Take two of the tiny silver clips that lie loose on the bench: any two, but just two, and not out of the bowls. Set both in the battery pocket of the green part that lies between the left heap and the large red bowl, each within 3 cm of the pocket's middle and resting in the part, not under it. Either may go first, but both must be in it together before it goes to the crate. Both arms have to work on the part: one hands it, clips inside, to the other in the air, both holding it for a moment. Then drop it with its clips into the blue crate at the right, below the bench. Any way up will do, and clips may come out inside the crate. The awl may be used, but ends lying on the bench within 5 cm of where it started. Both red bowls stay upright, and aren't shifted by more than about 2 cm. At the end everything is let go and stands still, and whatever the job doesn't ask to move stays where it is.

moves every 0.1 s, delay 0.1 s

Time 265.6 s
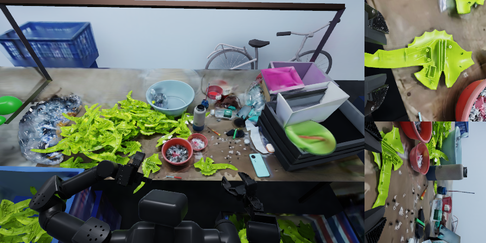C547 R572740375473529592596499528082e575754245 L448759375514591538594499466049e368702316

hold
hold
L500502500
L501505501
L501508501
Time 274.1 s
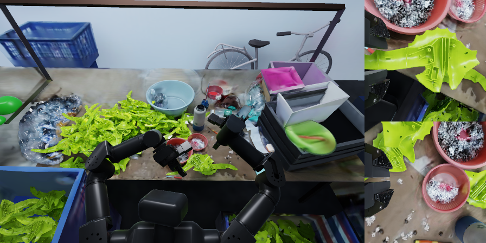C547 R553732412478596515558501582007e595683336 L505742379535592517546499411034e415688352

R452494462504498504500
R454494463505500504500e502460488
R450495457504501504500e500470491
R454498460503501503500e499478494
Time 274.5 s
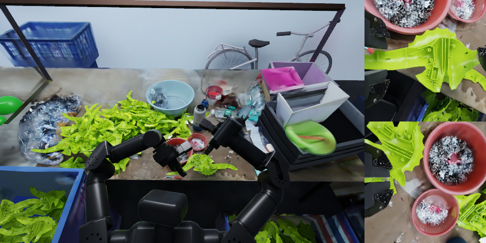C547 R540732403473595516556501583007e595676335 L505742379535592517546499411034e415688352

R460499465503501502500e498482496
R471499475e498485496
R484500486
R497500497
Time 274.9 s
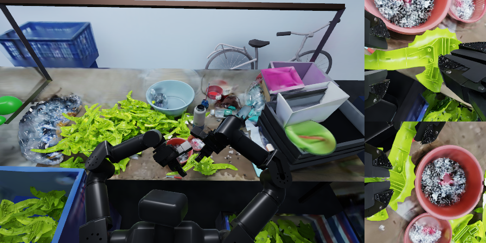C547 R527733393471594518556501583007e595671333 L505742379535592517546499411034e415688352

hold
hold
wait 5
R500506499
R499513498
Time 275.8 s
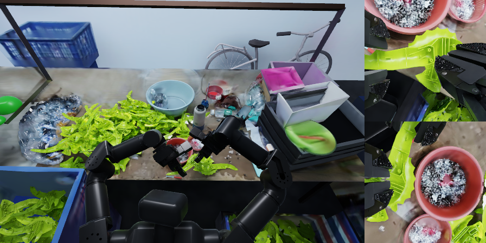C547 R527733392472594519556500583007e595670333 L505742379535592517546499411034e415688352

R500515497
R501512497e502493495
R501506499499500500514e501491495
R503502499499500499511
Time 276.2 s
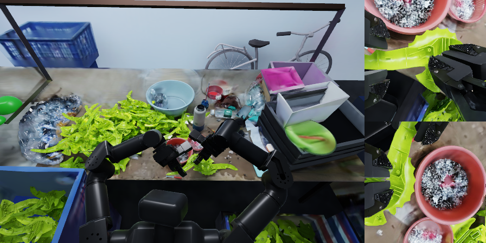C547 R526738392471594519556500583008e596671332 L505742379535592517546499411034e415688352

R501501500500500500508
hold
hold
hold
